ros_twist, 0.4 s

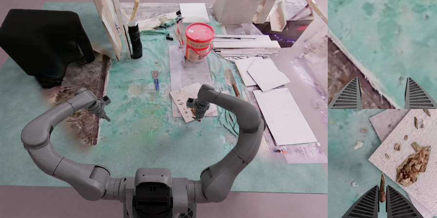R 511 -253 73, 8 -2 -100, 91 -40 8, 15. L 506 401 92, 25 7 -97, -65 -73 -22, 99. Camera -88 -44 1187, 52 2 -86, 3 -100 -1

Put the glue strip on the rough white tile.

right_twist: {linear: {x: 0.121, y: -0.075, z: -0.003}, angular: {x: -0.01, y: -0.04, z: 0.11}}
right_gripper: {position: 0.008}
left_twist: {linear: {x: 0.000, y: 0.000, z: 0.000}, angular: {x: 0.00, y: 0.00, z: 0.00}}
left_gripper: {position: 0.100}
